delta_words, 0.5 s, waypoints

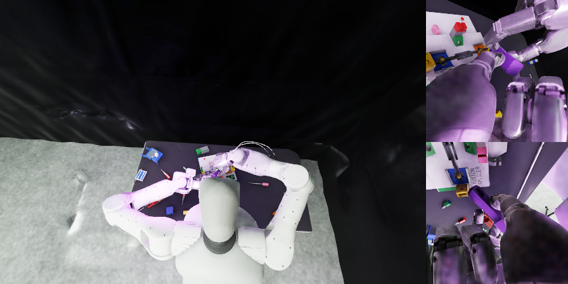R 52 1125 493, -11 99 -11, 84 4 -54, 21, tips -38 -80 197, -34 -105 195, -18 -75 99, 1 -78 91, 19 -87 80. L 36 1110 463, 65 15 74, 75 0 -66, 20, tips -41 82 195, -41 111 196, -17 75 101, 3 76 93, 21 82 84. Camera 1324, 2 85 53, 100 -2 0

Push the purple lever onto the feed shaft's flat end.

R right 5 up 36 away 4 open 3t500499500i500500500 L right 0 close 8t500499500i500500500
